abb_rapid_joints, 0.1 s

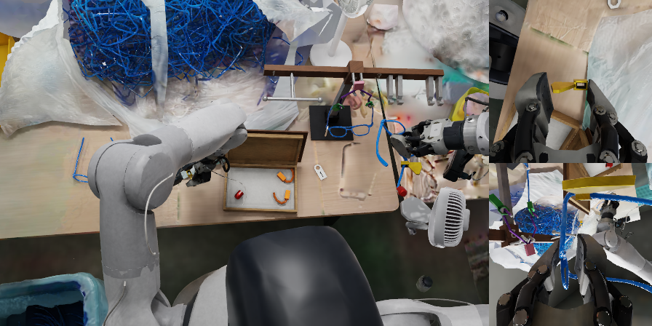R joints -103 27 115 -94 -133 41 -69, 402 -277 323, 21 66 -72, -86 48 19, 17. L joints -34 -87 61 -87 139 20 71, 379 205 95, -24 42 -87, 88 47 -1, 42. Camera 45 54 1144, 34 0 -94, 2 -100 0
T_ROB_R: MoveAbsJ [-102.7,26.6,114.7,-94.3,-132.7,40.9,-69.4], vmax, fine, tool0;
T_ROB_R: g_MoveTo 17.4;
T_ROB_L: MoveAbsJ [-34.1,-87.0,60.6,-87.2,138.7,19.6,71.0], vmax, fine, tool0;
T_ROB_L: g_MoveTo 42.3;

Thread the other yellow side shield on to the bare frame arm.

T_ROB_R: g_MoveTo 0.0;
T_ROB_L: MoveAbsJ [-37.9,-85.9,61.0,-87.3,131.4,16.4,72.4], vmax, fine, tool0;
T_ROB_L: g_MoveTo 39.4;
